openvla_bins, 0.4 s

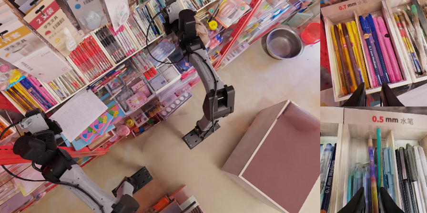R 22 -416 837, -48 -76 43, 85 -53 1, 16. L -450 34 712, -49 -70 53, 87 -40 28, 18. Camera 802, 0 -22 -98

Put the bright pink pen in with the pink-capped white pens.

134 171 113 132 135 103 45 128 128 128 128 128 128 45
